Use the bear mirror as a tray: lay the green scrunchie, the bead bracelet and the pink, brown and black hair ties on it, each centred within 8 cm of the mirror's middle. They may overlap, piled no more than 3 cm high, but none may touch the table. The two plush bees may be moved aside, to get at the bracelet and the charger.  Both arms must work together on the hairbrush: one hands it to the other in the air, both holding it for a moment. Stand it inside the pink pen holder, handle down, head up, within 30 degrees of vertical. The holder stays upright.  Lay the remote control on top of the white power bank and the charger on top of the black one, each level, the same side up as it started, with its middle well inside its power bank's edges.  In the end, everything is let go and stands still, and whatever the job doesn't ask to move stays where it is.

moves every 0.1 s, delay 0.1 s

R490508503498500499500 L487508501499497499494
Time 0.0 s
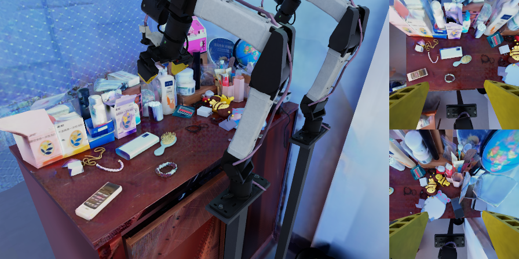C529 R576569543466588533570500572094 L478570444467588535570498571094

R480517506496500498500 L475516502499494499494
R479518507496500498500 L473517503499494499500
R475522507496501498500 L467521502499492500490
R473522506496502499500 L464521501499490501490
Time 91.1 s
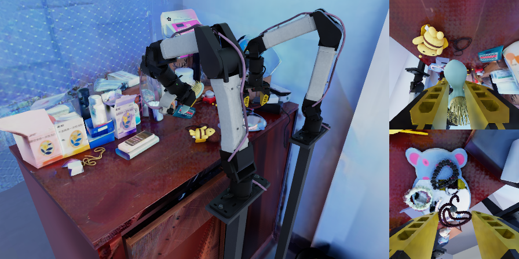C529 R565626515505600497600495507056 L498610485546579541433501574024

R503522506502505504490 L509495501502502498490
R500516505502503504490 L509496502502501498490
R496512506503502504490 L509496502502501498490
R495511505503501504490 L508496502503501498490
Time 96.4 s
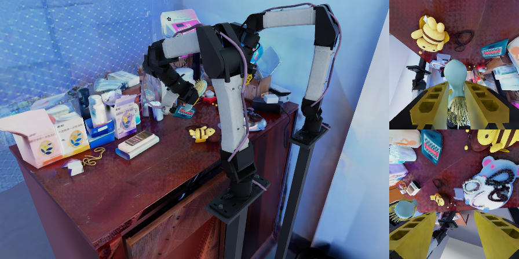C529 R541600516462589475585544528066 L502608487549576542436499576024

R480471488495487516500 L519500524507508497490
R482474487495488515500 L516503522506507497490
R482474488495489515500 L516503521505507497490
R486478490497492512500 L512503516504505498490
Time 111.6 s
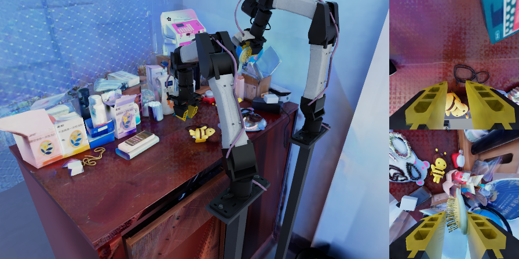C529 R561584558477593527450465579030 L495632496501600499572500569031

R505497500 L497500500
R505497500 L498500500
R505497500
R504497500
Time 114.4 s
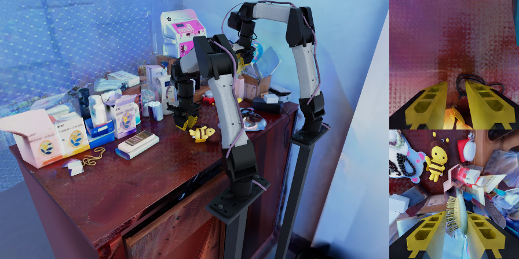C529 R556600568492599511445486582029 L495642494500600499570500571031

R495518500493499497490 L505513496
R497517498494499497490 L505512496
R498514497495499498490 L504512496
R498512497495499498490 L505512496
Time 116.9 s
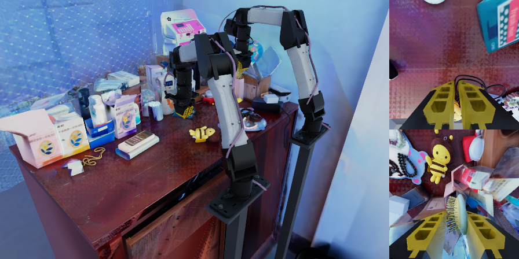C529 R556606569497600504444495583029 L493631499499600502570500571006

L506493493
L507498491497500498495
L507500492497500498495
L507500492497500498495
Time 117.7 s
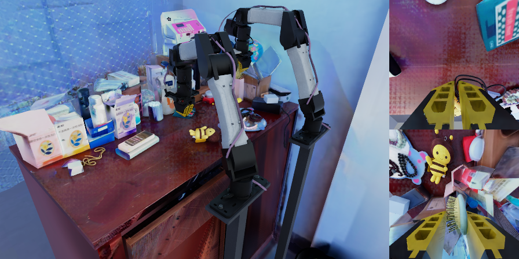C529 R556606569497600504444495583029 L493629498499600501570500571006

L506499494
L506499494
L506499494
L506499494
L506499494
L506500495
L505500495
L505500496
L505500496
L505500496
L505500496
L505500496
L505500496
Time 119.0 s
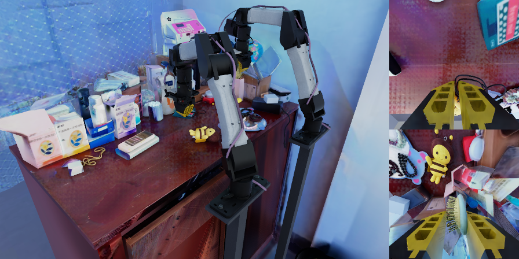C529 R556606569497600504444495583029 L493629498499600500570500571006

L505499497
L503498498
L502497499
L502497500
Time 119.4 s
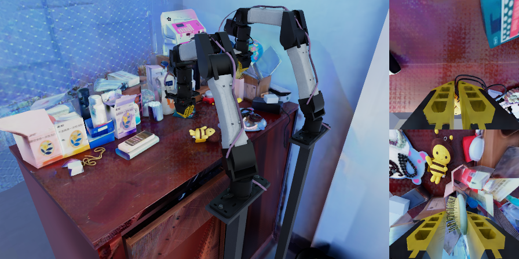C529 R556606569497600504444495583029 L494630497500600498570501572005

L502497500
L502497500
L502497500
L502497500
L502497500
L502497500
L502497500
L501497500
L500497500
L500497500
L500497500
R500500500500500500527 L500497500
R500500500500500500527 L500496501
R500500500500500500518 L499496502
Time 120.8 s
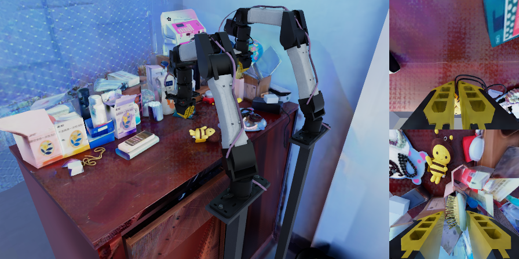C529 R556606569497600504444495583045 L494630496500600498570501572005

L499496501
L499496501
L500496502
R502489497504500504500 L500496502
R504479495508500507500 L499496502
R507466491511502511500 L499496501
R507453490514505516500 L499496501
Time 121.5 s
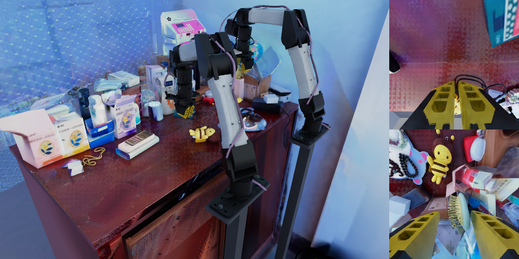C529 R557605567495600505444493583054 L494630496500600498570501572005

R504457494510511517500 L506488504502505501496
R501467498504517516500 L514480506502510501496
R499481503496520514500 L526475510502517500496
R498487504492522512500 L534471516503522501496
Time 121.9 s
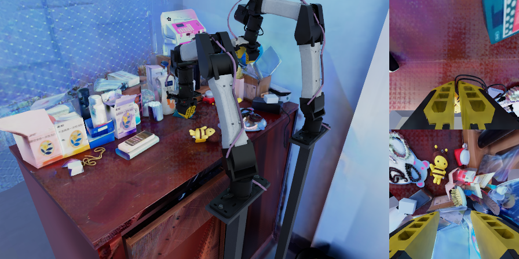C529 R559592564482597515455479587054 L496629496501600496572502569005

R497488503495516510500 L525475514504518501496
R497490501493516509500 L527481513503518501496
R498493498491516508500 L530487513502519500496
R498493500492514507500 L525488513502516501496
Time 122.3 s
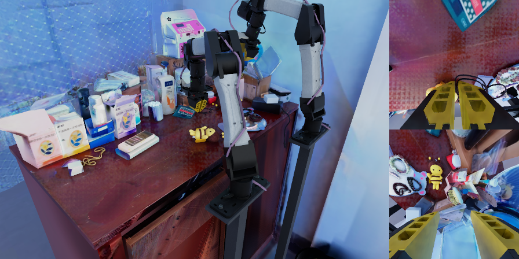C529 R558589565476596513472480594054 L507625500501600497584501555005

R499492501492515507500 L531490515503519501496
R498492500490517508500 L534493515502520500496
R499493500492514507500 L528495512502517500496
R499492500491515508500 L531494513502518500496
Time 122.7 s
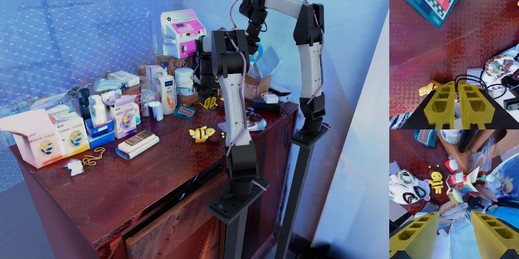C529 R558586565471595510488486598054 L518623503500600498592500539005

R499491500490516508500 L534497512501520500496
R498492500492514507500 L528498510501517500496
R498493500492513506500 L533500510500519500496
R498494499492512506500 L535503508499520501496
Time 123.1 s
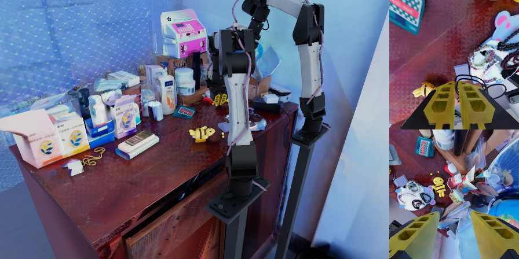C529 R558583565467594507502494600054 L528620505500600500598500522005

R498494501494510505500 L530503508500517501496
R499496501495508504500 L533510508500517500496
R498497501496506504500 L534516508499516500496
R498498502497504503500 L534519509499515500496
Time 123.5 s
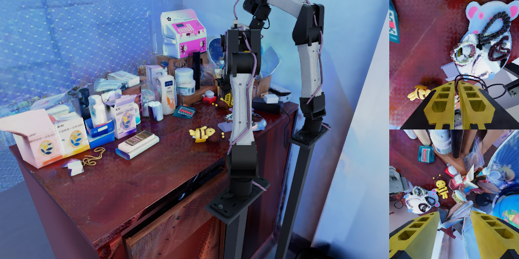C529 R558582564464593504512500599054 L540620506500600500600500505005

R500501503498503501500 L528528511500511500496
R502503504499503500500 L521530513501507500496
R503505503500502499500 L514531513502504500496
R503504504 L509526511
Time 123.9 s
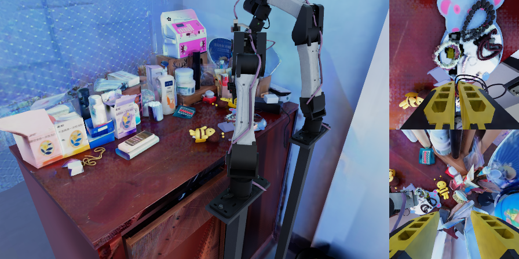C529 R558581564463593503514502599054 L549625507500600498600500494005

R503505503 L506526509
R502504503 L504523508
R502504503 L504523507
R502503503 L504522507
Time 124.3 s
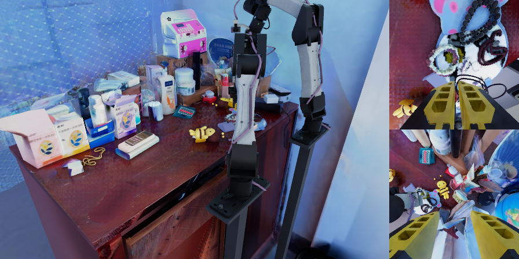C529 R558582564464593503515503599054 L550630507500600498600500494005

R502503503 L504519507
R502503503 L503519506
R502503503 L502519504
R502503503 L502520504
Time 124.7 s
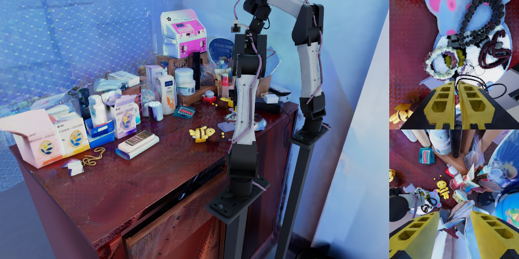C529 R558582564464593503515503599054 L550633507500600499600500494005

R502503503 L502519504
R502502504 L502516505
R501499504 L502514505
R501498503 L502512505
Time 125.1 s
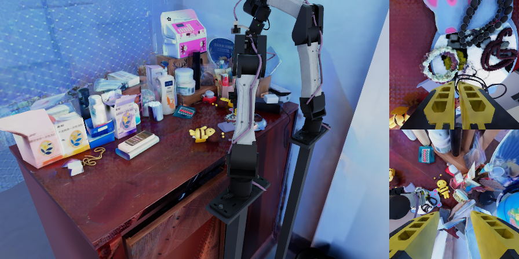C529 R559583564465593502515503599054 L550635507500600499600500494005

R500498502 L502512504
R500498502 L502511504
R500498502 L502511504
R500498502 L502511504
R500498502 L502511503
R500498502 L502511504
R500498502 L502511503
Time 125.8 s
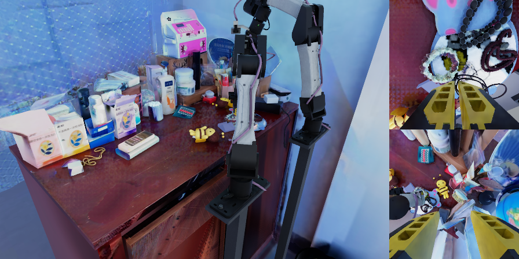C529 R559583565465593503515503599054 L550635507500600499600500494005

L502511504
L502511503
L502511503
L502511504499500501515
L502512503499500501515
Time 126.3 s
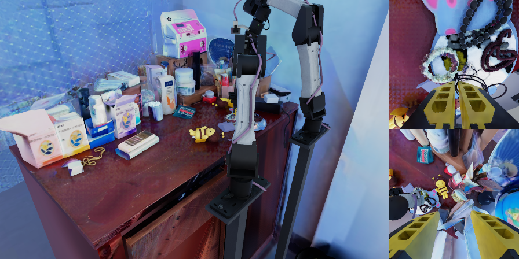C529 R559583565465593503516502599054 L550635507500600499600500494006

L502511504499500501512
L502510504
L502510505
L502509505
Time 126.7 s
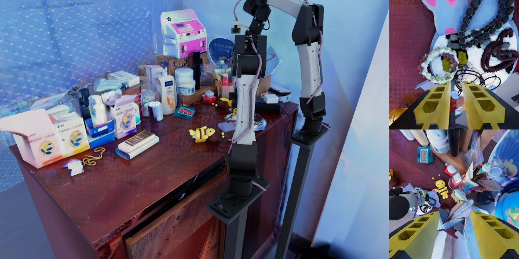C529 R559583565465593504516502599054 L550636507500600499600500494019

L502494507
L503478509
L500457507501501500500
L497444502
L491447491500501500500
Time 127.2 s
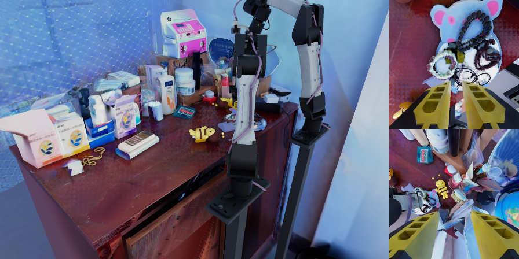C529 R559583565465593504516502599054 L551627511500600502600500494019

L486450485
L485463484500501500500
L485468489
L489480494
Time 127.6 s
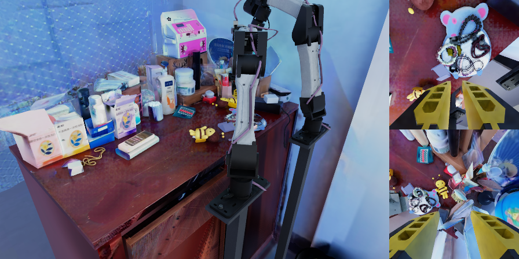C529 R559583565465593504516502599054 L549614507500600501600500494019

L494491498501502501500
L496498500500502501500
L497502501
L497505501499502500500
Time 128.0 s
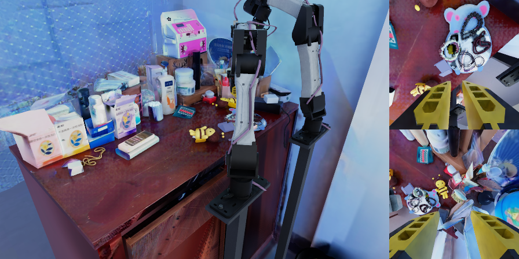C529 R559583565464593504516502599054 L547612506500600501600500494019

L497505501
L497504502
L497504502
L497503503
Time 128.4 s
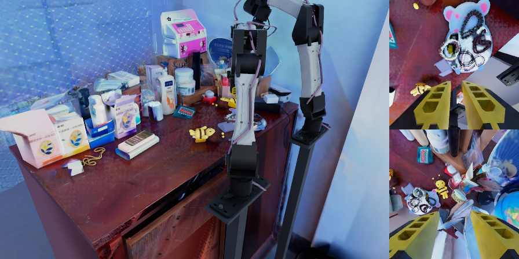C529 R559583565464593504516502599054 L547612505500600500600500493019

L497503503
L497503503
L497503503
L497503503
L497503503
L497503503
L498503502
L500503502
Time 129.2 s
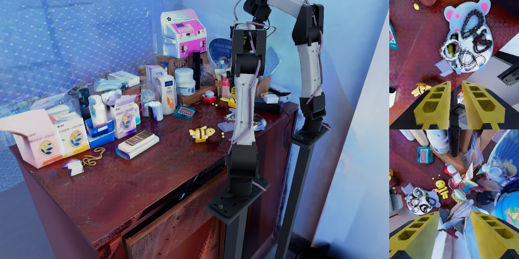C529 R559583565464593504516502599054 L546612505500600500600500493019

L500503502
L501503502
L501503502
L501503502
L501503502
L501503502
L501502502
L501502502
hold
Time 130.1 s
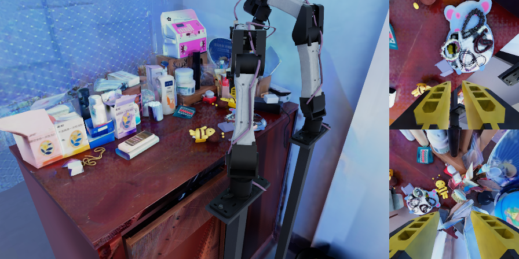C529 R559583565464593504516502599054 L546613505500600499600500493019

hold
hold
hold
hold
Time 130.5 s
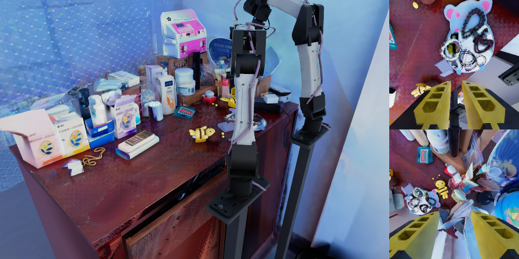C529 R559583565464593504516502599054 L546613505500600499600500492019

hold
hold
hold
hold
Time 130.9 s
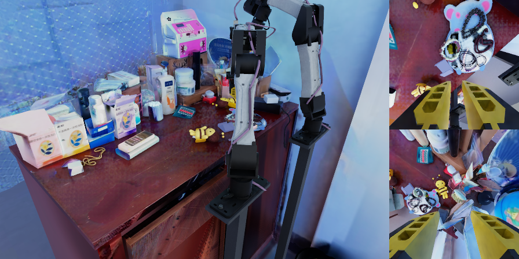C529 R559583565464593504516502599054 L546613505500600499600500492019

hold
hold
hold
hold
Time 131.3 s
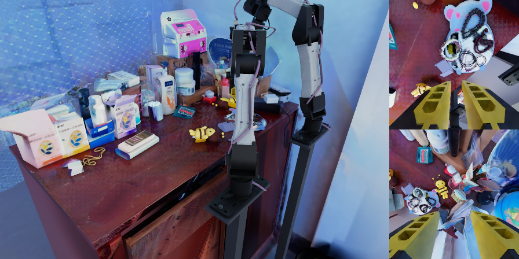C529 R559583565464593504516502599054 L546613505500600499600500492019

done
